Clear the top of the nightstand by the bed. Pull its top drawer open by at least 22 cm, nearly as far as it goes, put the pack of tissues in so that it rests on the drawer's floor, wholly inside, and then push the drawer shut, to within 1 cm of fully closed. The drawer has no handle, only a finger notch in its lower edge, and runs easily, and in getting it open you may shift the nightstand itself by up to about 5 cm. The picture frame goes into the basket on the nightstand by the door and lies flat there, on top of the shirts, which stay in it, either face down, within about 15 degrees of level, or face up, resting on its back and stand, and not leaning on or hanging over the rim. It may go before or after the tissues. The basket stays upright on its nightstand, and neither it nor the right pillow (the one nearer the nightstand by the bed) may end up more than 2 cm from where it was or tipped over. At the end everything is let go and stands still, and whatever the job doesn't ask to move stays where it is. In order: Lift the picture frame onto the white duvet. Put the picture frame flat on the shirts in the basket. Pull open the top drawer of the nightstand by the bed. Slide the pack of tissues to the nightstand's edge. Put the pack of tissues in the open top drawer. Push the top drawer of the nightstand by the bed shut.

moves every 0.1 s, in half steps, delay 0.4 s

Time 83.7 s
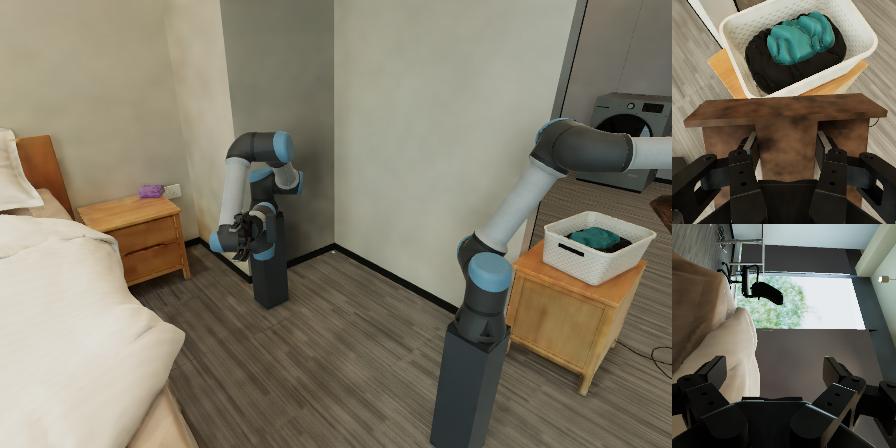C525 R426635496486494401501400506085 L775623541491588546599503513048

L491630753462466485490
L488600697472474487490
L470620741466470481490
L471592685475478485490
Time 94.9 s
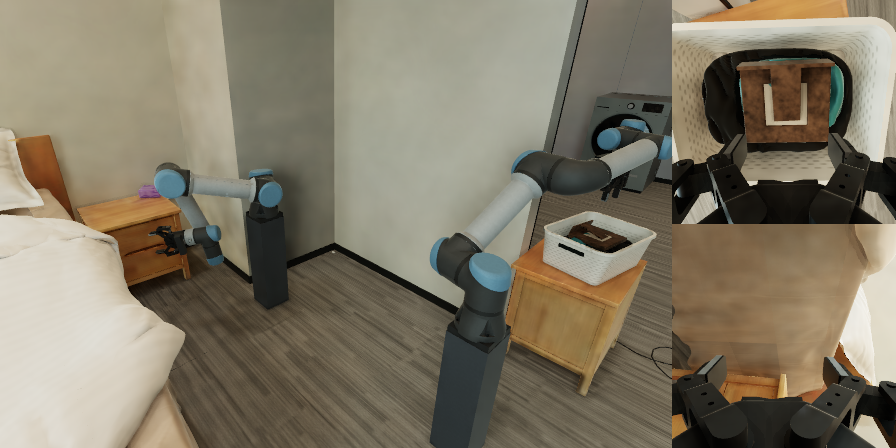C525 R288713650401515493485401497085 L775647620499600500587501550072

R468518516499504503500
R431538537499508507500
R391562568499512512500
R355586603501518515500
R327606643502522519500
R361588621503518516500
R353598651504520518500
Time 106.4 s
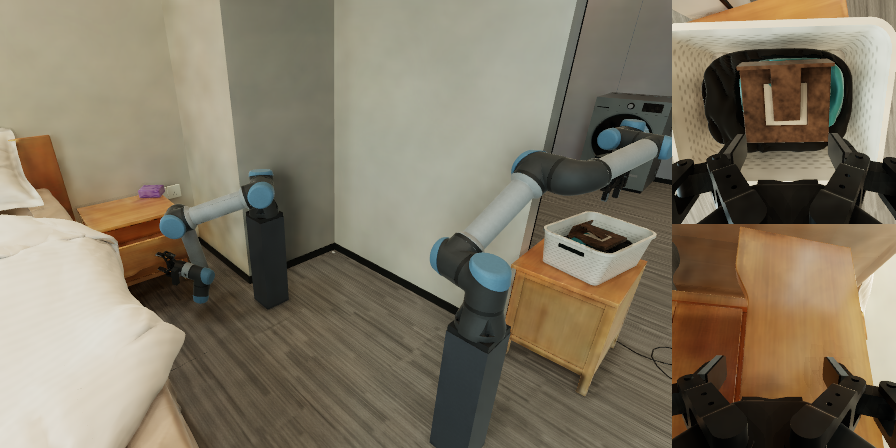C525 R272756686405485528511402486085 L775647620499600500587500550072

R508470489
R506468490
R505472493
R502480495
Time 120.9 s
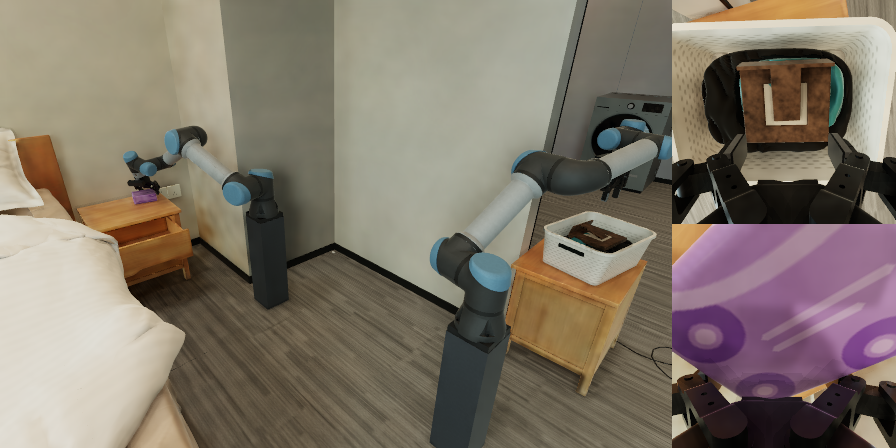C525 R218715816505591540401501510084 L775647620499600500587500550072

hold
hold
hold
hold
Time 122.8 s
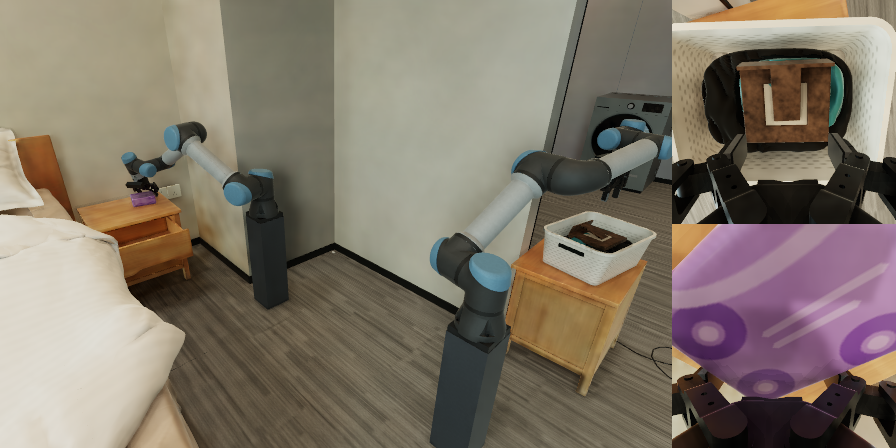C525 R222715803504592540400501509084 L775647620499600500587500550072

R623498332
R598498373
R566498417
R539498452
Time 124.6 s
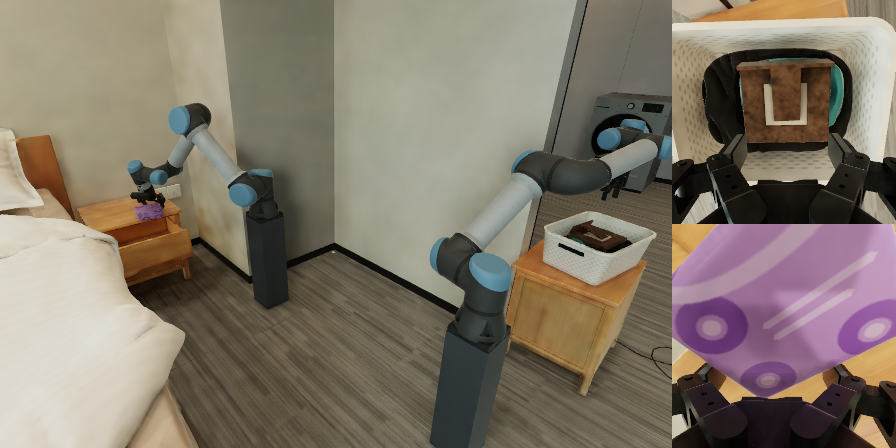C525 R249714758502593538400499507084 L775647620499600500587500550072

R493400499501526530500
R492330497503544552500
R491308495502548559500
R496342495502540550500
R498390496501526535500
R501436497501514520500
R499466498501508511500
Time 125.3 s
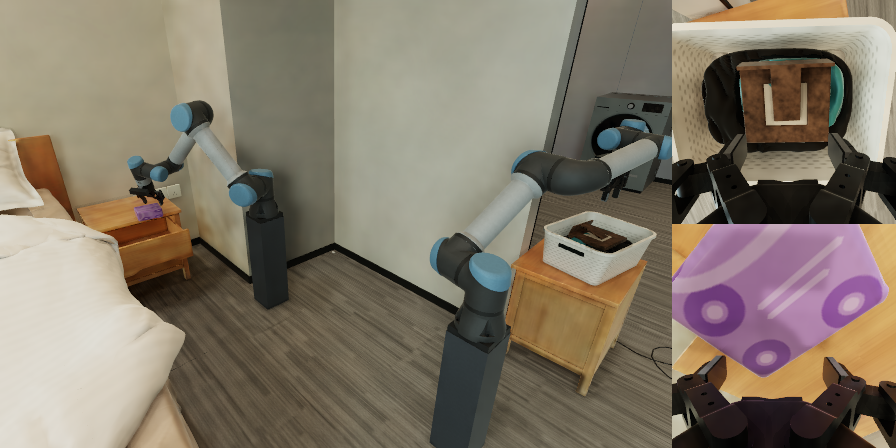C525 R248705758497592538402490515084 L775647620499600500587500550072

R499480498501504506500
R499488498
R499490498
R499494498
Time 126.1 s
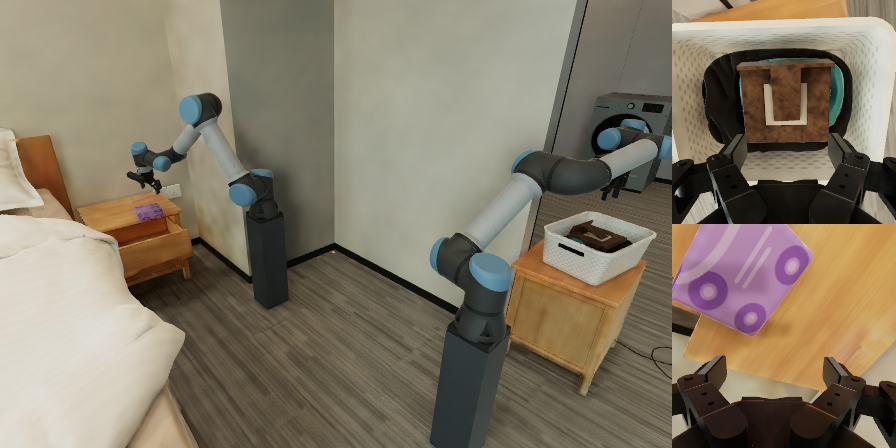C525 R247688757485590540408472529084 L775647620499600500587500550072

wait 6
R500508496
R502520481503508505500
R502536459504516513500
R506554435505524524500
R514572409505534533500
R524584389505540542500
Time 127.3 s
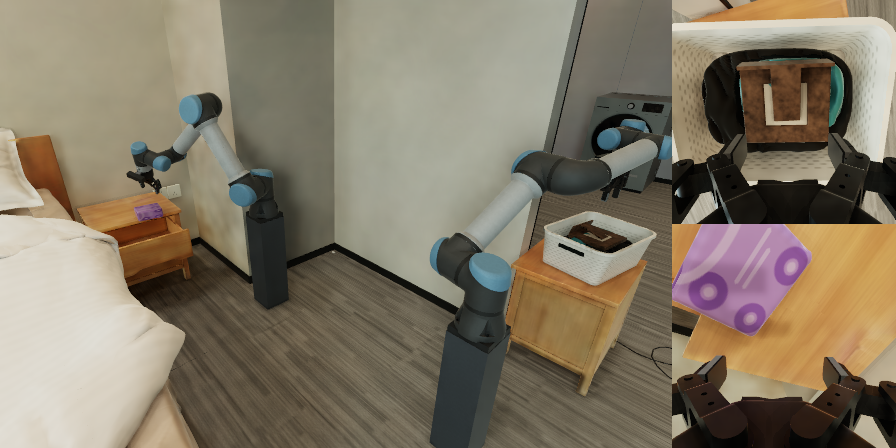C525 R247688757485590540408472529084 L775647620499600500587501550072

R536588372504546549500
R548588366504548554500
R559580365501548557500
R567570372498544556500
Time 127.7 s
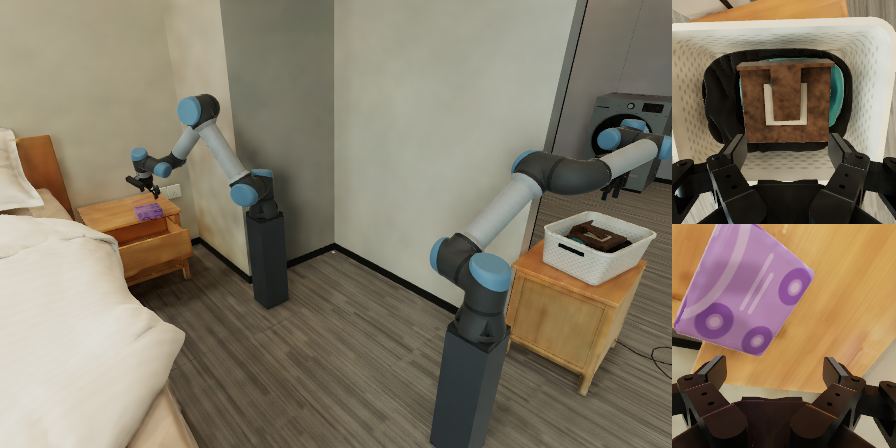C525 R248694750481588544414464536084 L775647620499600500587501550072

R570558386497540553500
R563544405496534546500
R551530431495524536500
R536520456496516524500
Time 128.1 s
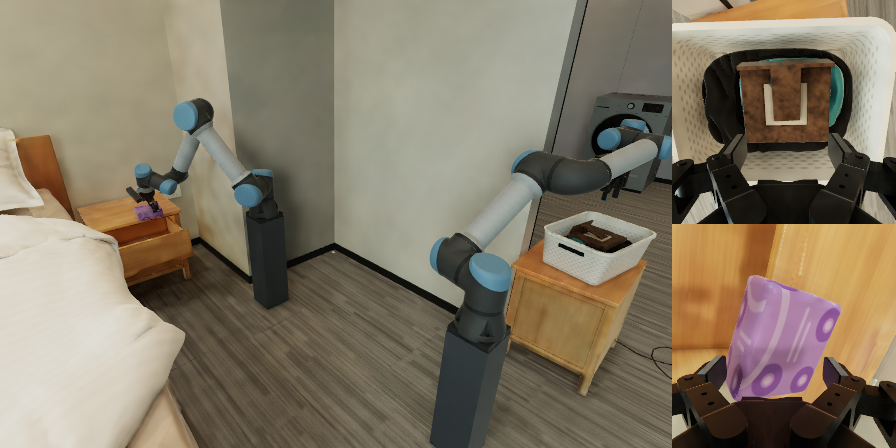C525 R252704734472582550432447550084 L775647620499600500587501550072

R522512476498510514500
R512506488499506507500
R506504495
R505502497
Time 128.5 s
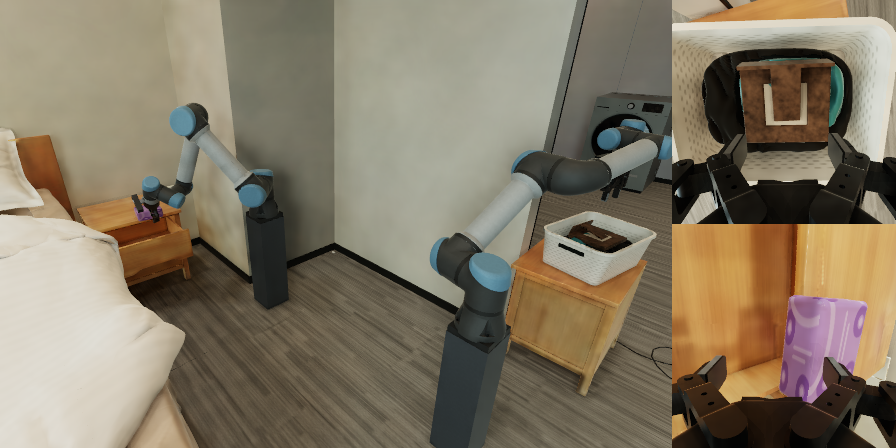C525 R260710722464577553451436559084 L775647620499600500587501550072

R504502498
hold
hold
hold
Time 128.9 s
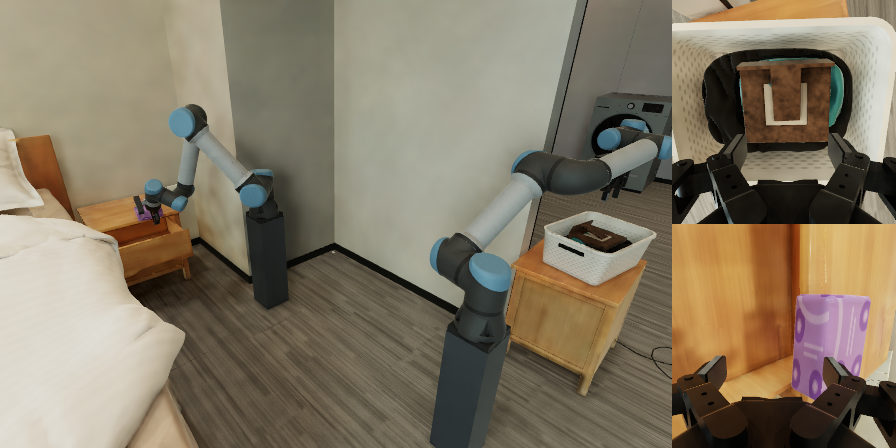C525 R261711720462575554456434561084 L775647620499600500587501550072

hold
hold
R492500506501498502500
R475500517508496507500
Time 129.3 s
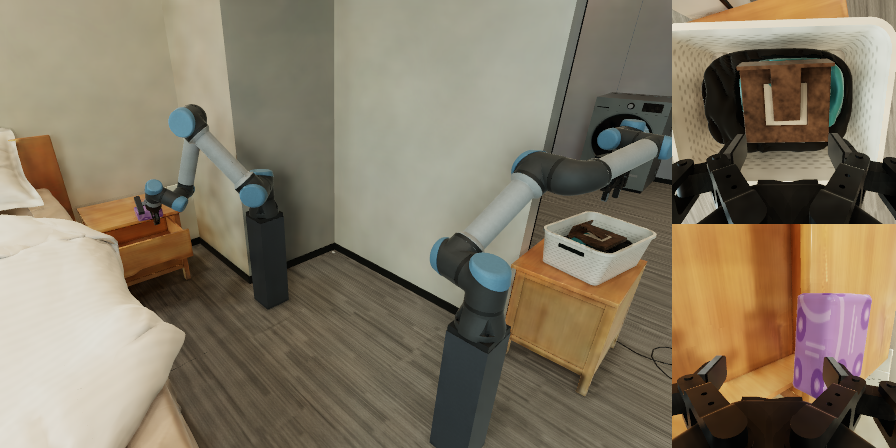C525 R262711720462575554457434562084 L775647620499600500587501550072

R452500534519494515500
R430502554529494524500
R420504570539496530500
R426508580548498535500
R441512584550502536500
R461516581548504535500
R481518571543506528500
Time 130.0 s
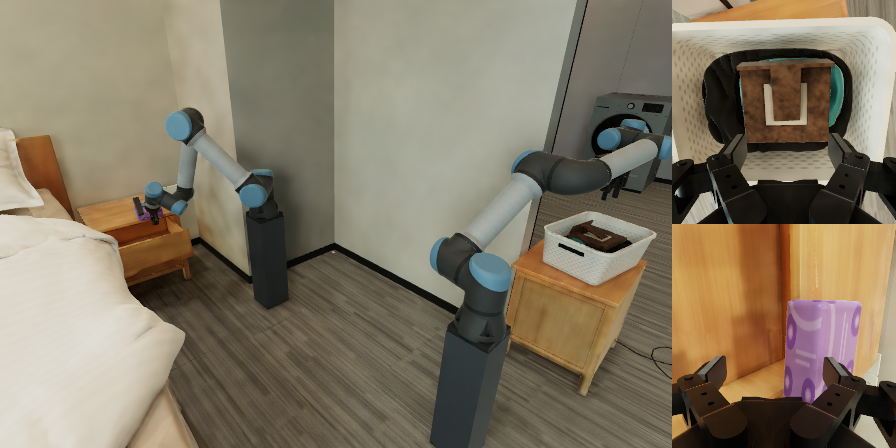C525 R257711723457570558459428556084 L775647620499600500587501550072

R496516555533506522500
R500510538520506515500
R502506523512504507500
R502502514506504504500
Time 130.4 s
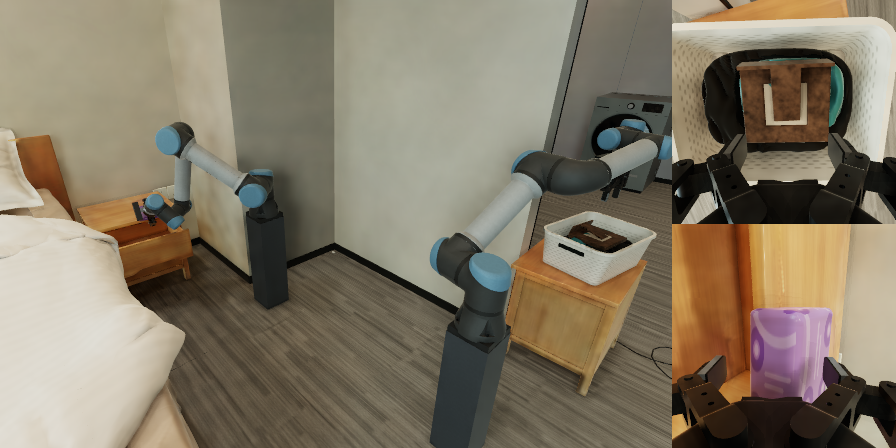C525 R249713732448550569470413540084 L775647620499600500587501550072

R500500509
R499500507
R498500505
R497500504
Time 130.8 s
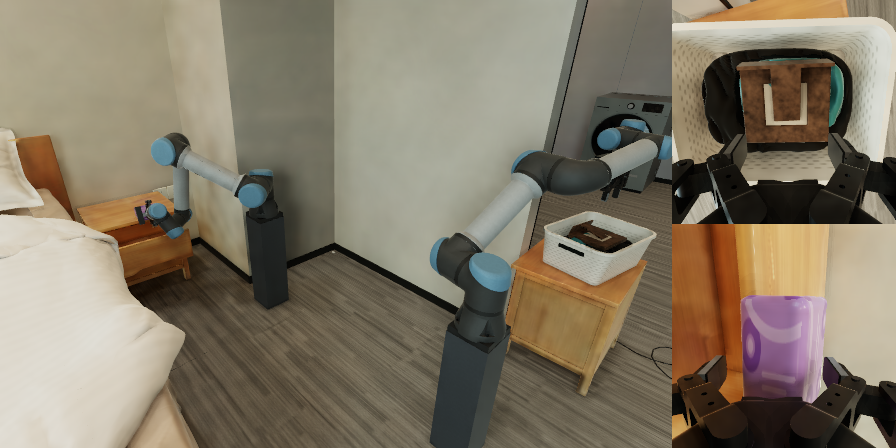C525 R249714737446539575477408531084 L775647620499600500587501550072

hold
hold
R500498500500500500479
R500496500500498500479
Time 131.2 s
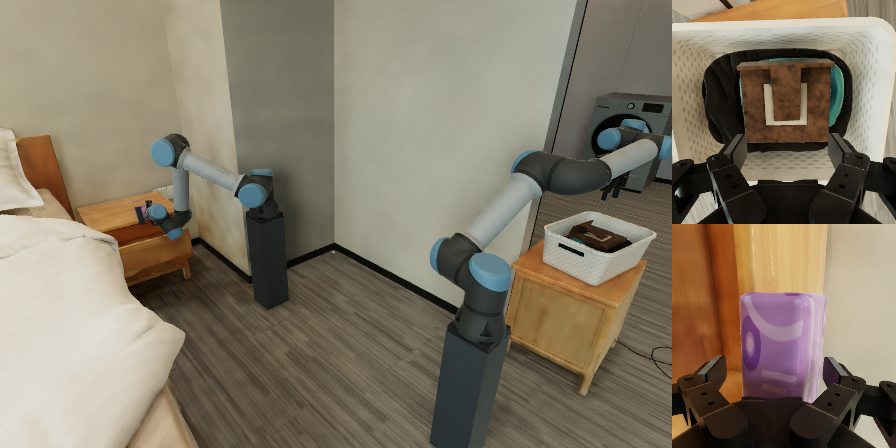C525 R249714738447538576478407531084 L775647620499600500587501550072

R502496499500498500460
R502494499500498500460
R502492499500500500460
R499492498500500500460
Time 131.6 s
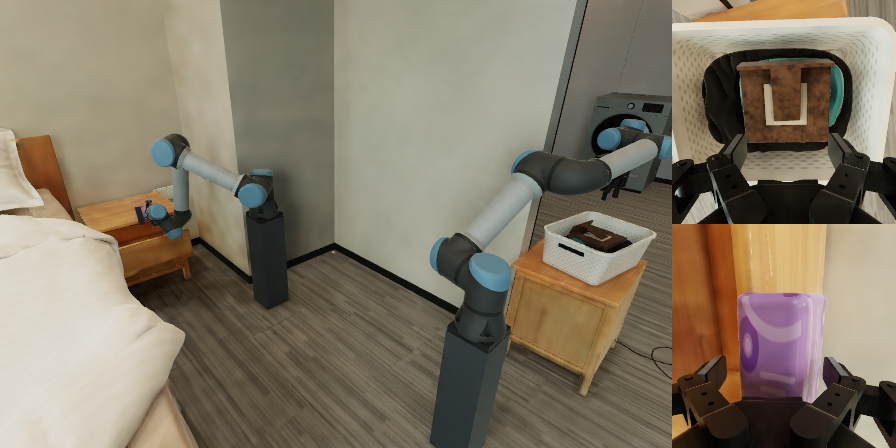C525 R249714738447537576478407531084 L775647620499600500587501550072

R499490498500500500460
R499490498498500501460
R499490498498500501460
R499490498498500501460
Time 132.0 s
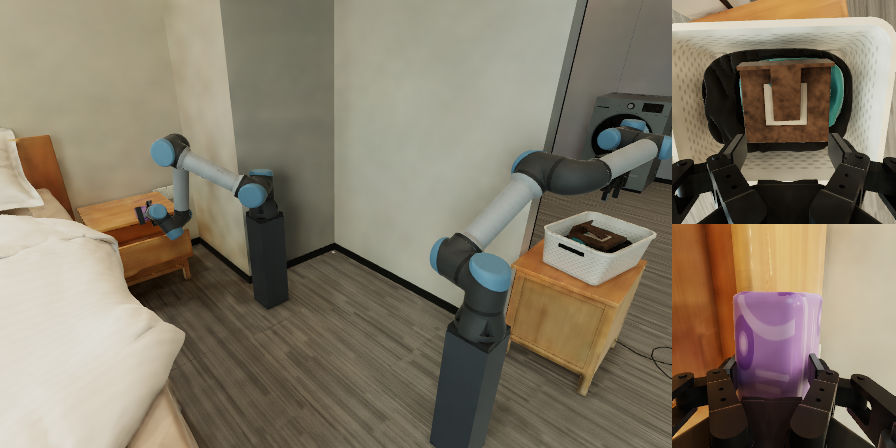C525 R249714738447537576478407530052 L775647620499600500587501550072

R499480498
R499468498
R499458498
R499450498
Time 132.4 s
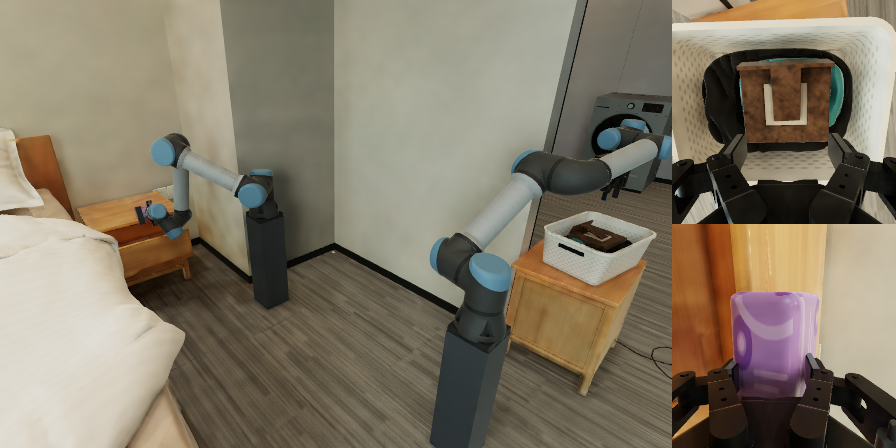C525 R249714738447538576478407531048 L775647620499600500587501550072

R499458498
R499468498
R499478498
R499484498
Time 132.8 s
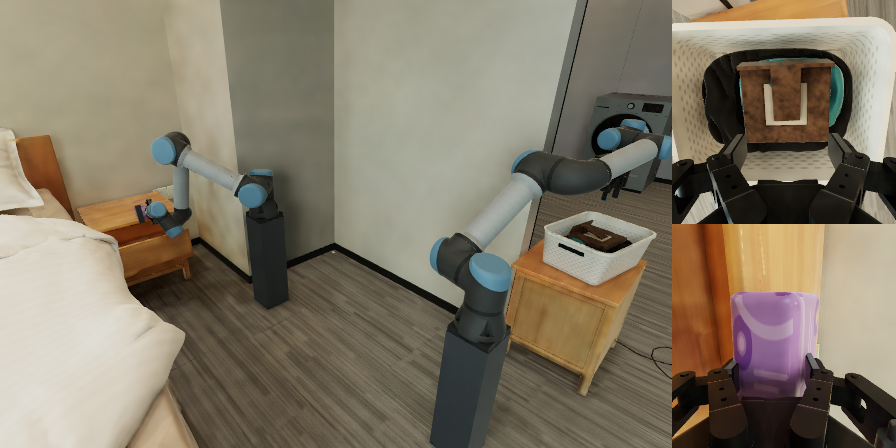C525 R249711738447538576478408531048 L775647620499600500587501550072

R499490498
R499494498
hold
hold
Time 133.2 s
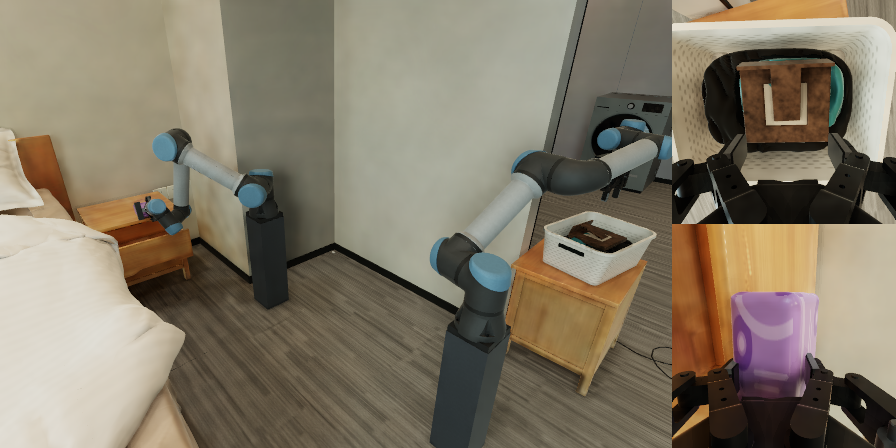C525 R249708738447538576478407531048 L775647620499600500587501550072

hold
hold
hold
hold
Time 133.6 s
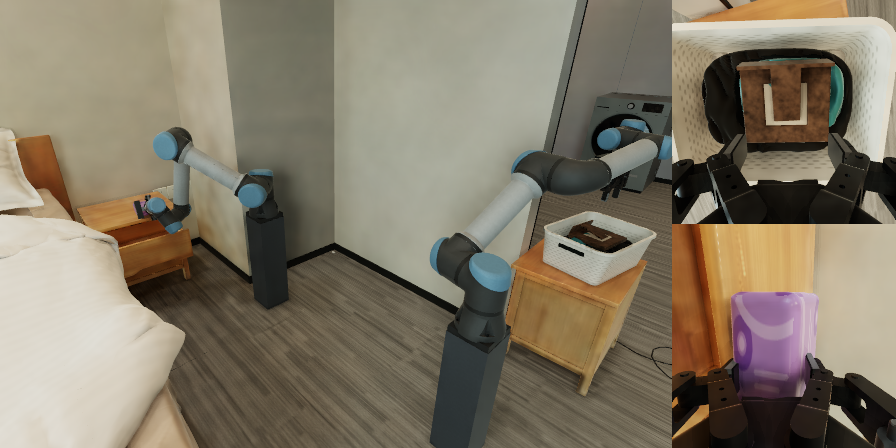C525 R249706738447538576478407531048 L775647620499600500587501550072

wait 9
R500498496
R499496485495498498490
R499492465488496493490
R503486443479496488490
R513482421470494483490
R529480404464496480490
R549480390459498475490
R572484383457502472490
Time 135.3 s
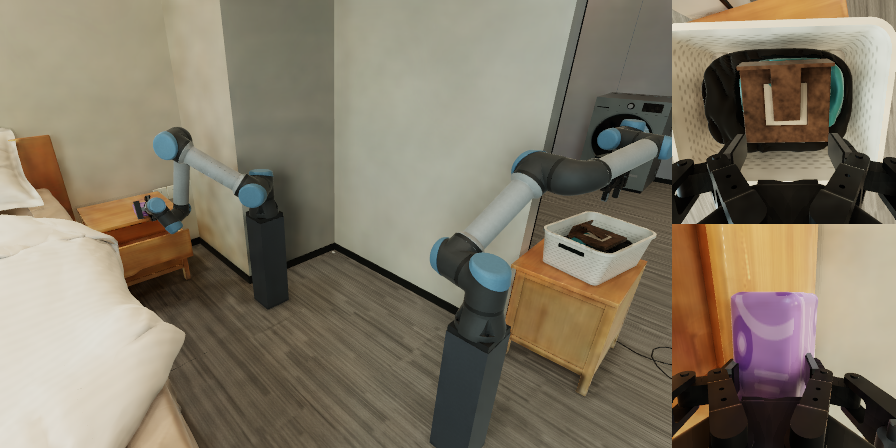C525 R249707736447540575477408533047 L775647620499600500587501550072

R593486384457506470490
R609490390459508471490
R615492402464510471490
R608494419470510475490
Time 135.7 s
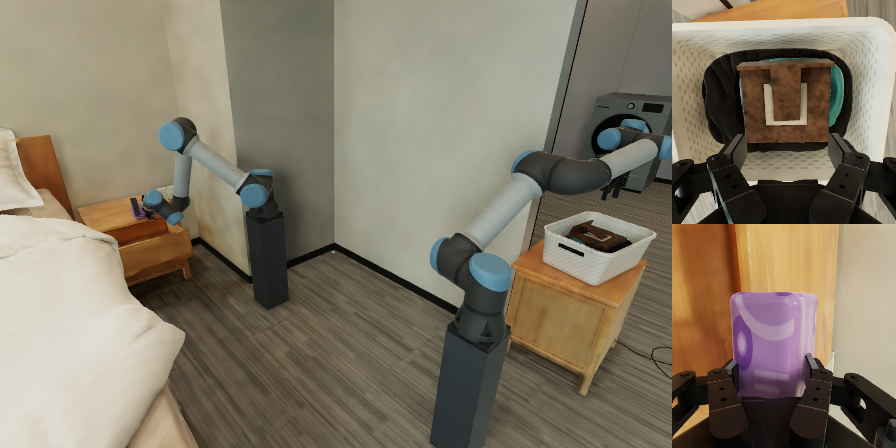C525 R251705726449554567469416544047 L775647620499600500587501550072

R587494440480508481490
R560494462487506486490
R536496478492504493490
R521496488
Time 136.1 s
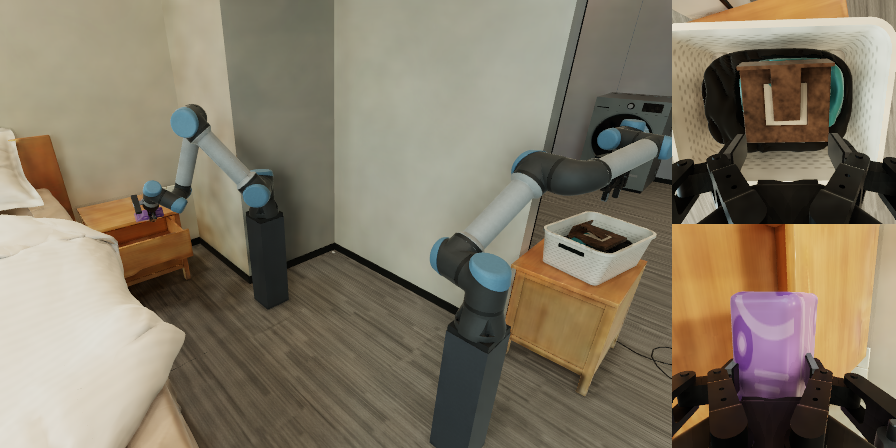C525 R263704712459570558461429559047 L775647620499600500587501550072

R511496495
R505496497
R504496498
R502496499
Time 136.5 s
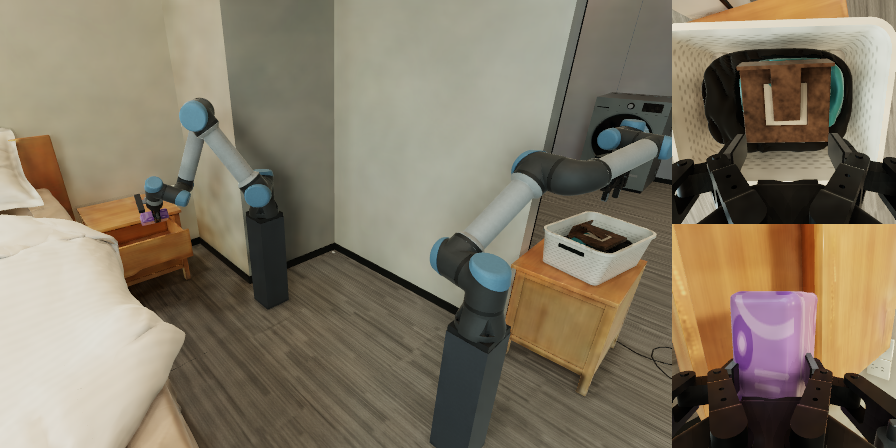C525 R271704707465577554458436564047 L775647620499600500587501550072

hold
hold
hold
hold
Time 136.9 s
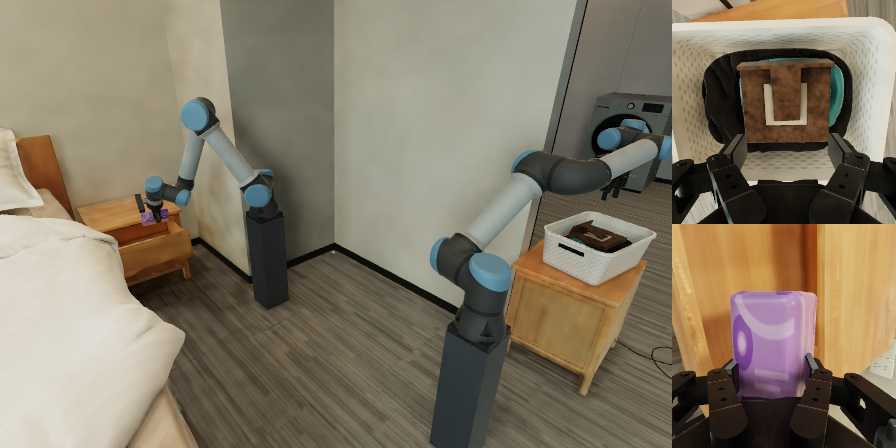C525 R272704706466577553458437565047 L775647620499600500587501550072

R492510506
R468536522
R439576545503500501490
R412622571
R396666597504500503490
R396696617504500503490
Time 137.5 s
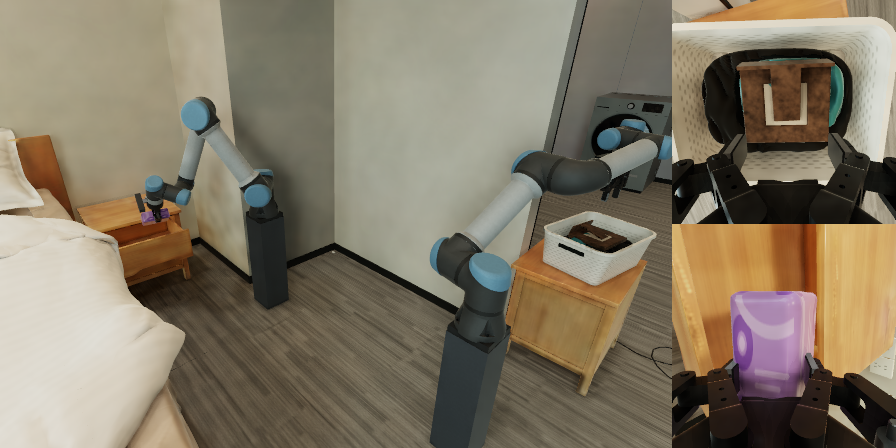C525 R272704706466577553458437565047 L775647620499600500587501550072

R422662595
R439666598504500503490
R457654590505500502490
R470630577
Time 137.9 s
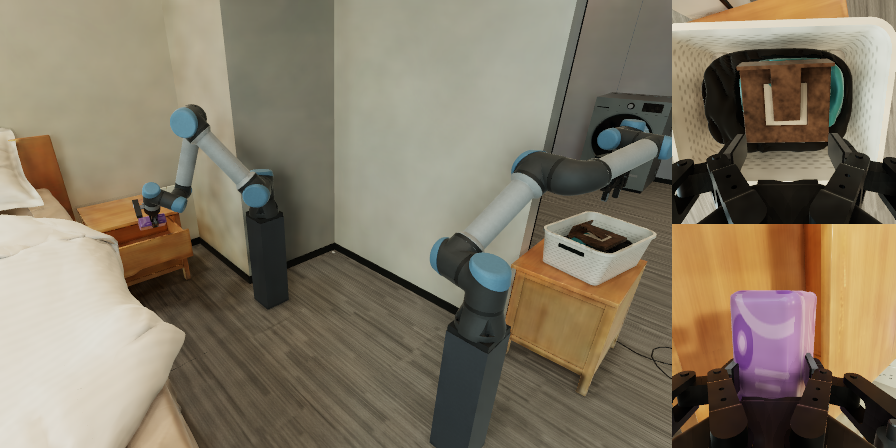C525 R263715713465577554458436564047 L775647620499600500587501550072

R482596555
R491562536
R496536520
R499520512
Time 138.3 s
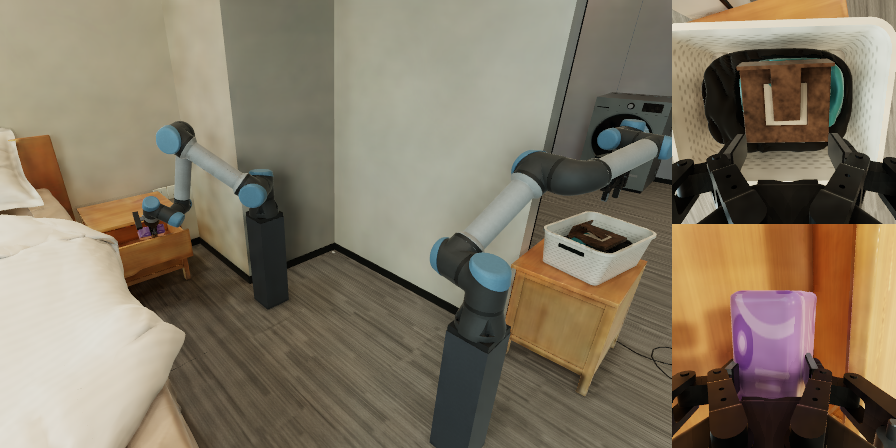C525 R254735725464576555459435563047 L775647620499600500587501550072

R501512506
R501504502
hold
R501496497
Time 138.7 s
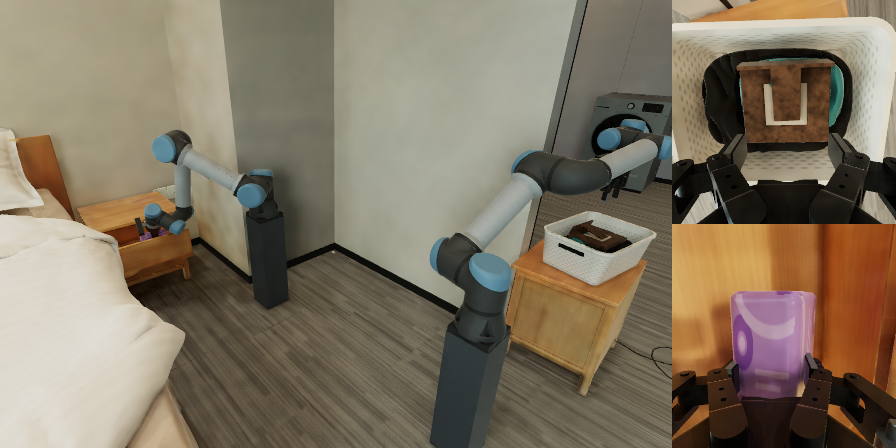C525 R252744730464575556459434563046 L775647620499600500587501550072

R501494497
R501494497
R501494497
R499494498
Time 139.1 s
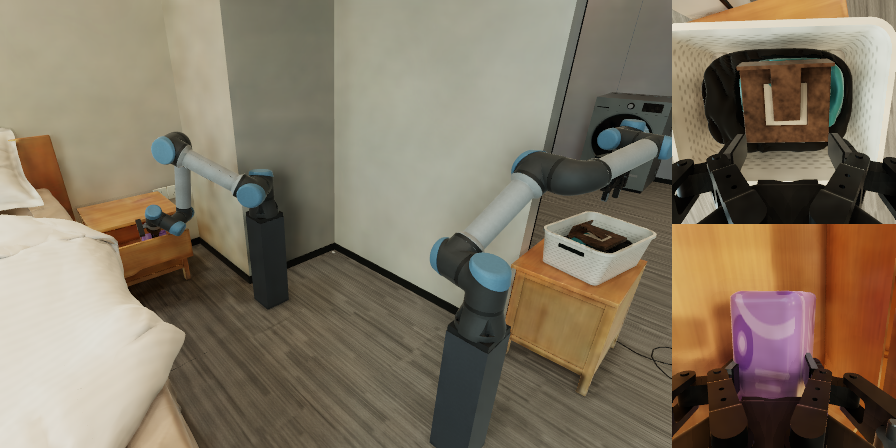C525 R252746731464575556459434563046 L775647620499600500587501550072

R499494498
R499496498
hold
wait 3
R497508504
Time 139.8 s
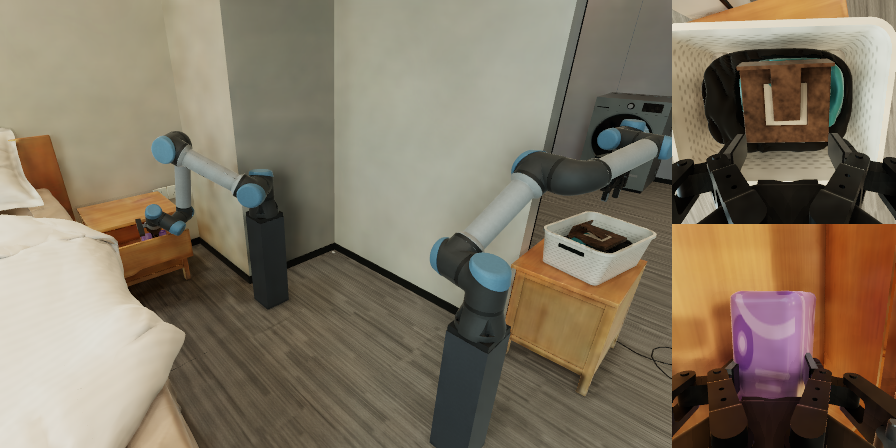C525 R252745730464575556459434563046 L775647620499600500587501550072

R495514507
R493520508
R492526511
R494524510
R497520508
R499514507500500500528
R501512506500500500529
R502510504500500500529
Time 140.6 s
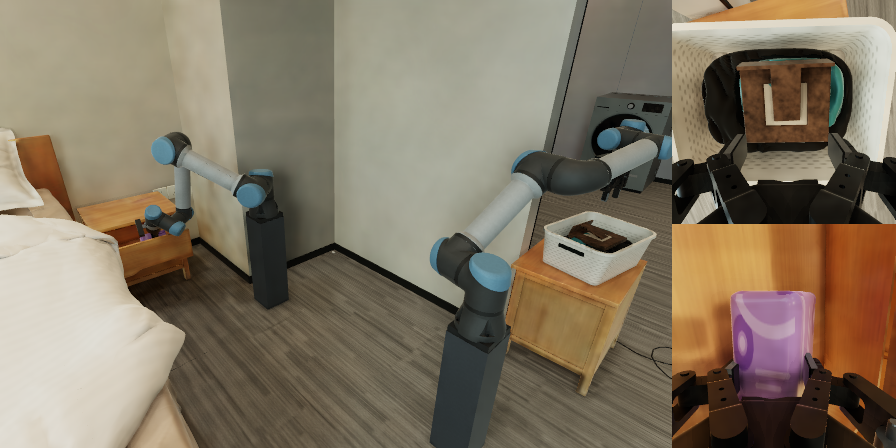C525 R251746731464575556459433563046 L775647620499600500587501550072

R502510504500500500529
R502508504500500500527
R502506504500500500512
hold
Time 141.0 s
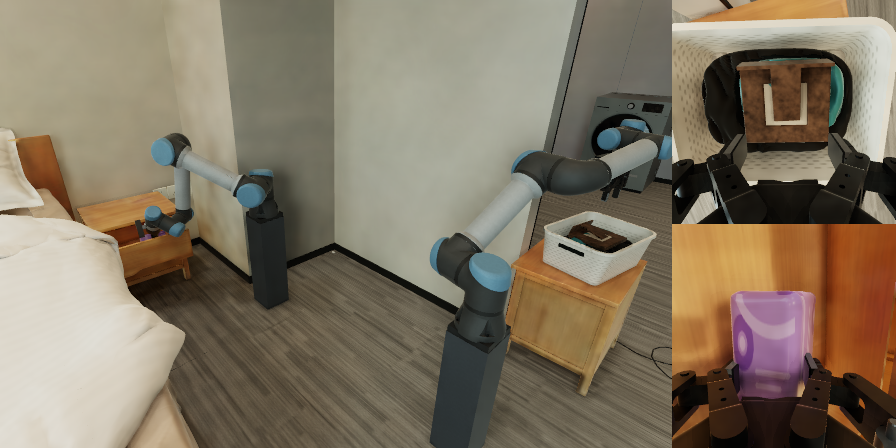C525 R251747731464574556459433562047 L775647620499600500587501550072

hold
hold
hold
hold
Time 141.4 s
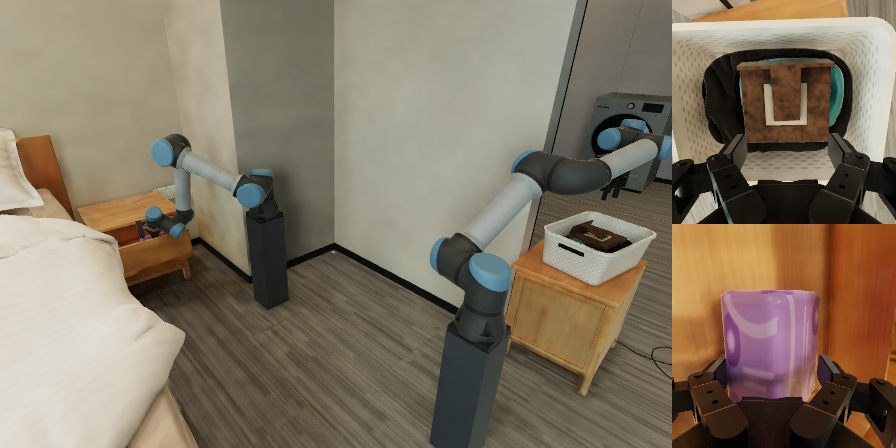C525 R251748732464574556459433562075 L775647620499600500587501550072

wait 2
R503490492
R506482486
R511474481
R513468476
R515464475
R516460472
R514458473500500500493
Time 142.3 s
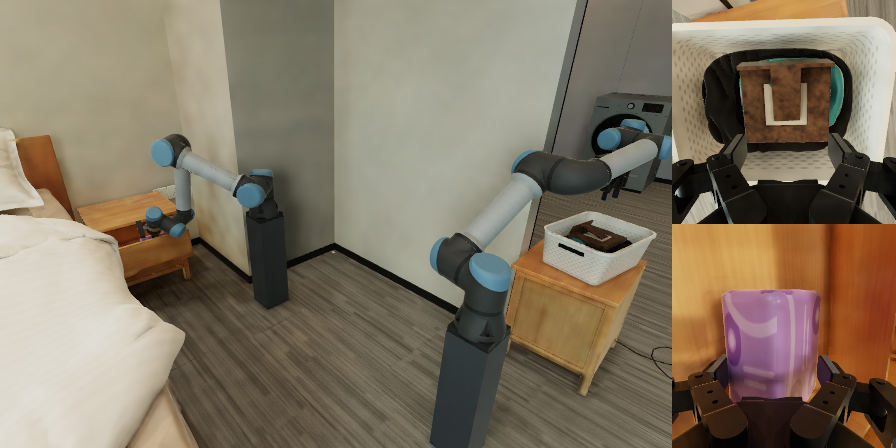C525 R252748731464575556459433562074 L775647620499600500587501550072

R513454476500500500493
R509464482500500500493
R506462486500500500482
R505458487500500500486
